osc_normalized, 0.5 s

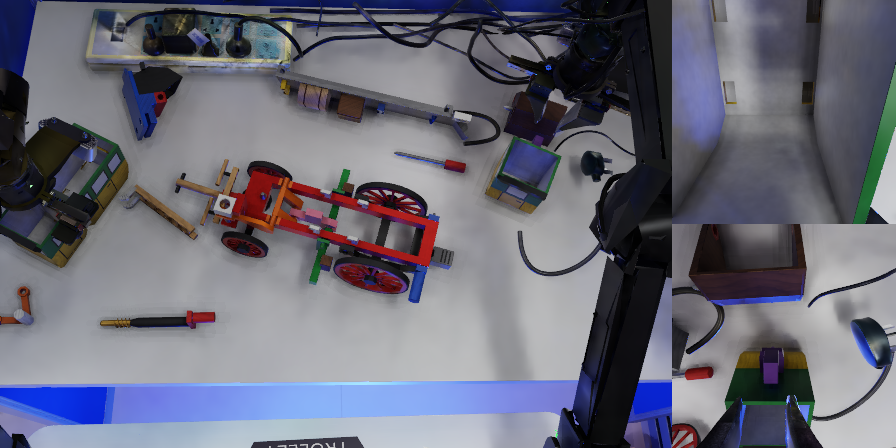R 447 -339 111, -6 3 -100, -46 -89 0, 28. L 340 325 48, 0 0 -100, -48 -88 0, 86. Camera -4 10 856, 38 -7 -92, -4 -100 6

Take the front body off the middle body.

[0.000, 0.000, 0.000, 0.000, 0.000, 0.000, 0.35, 0.000, 0.002, -0.016, 0.000, 0.000, 0.000, -0.88]
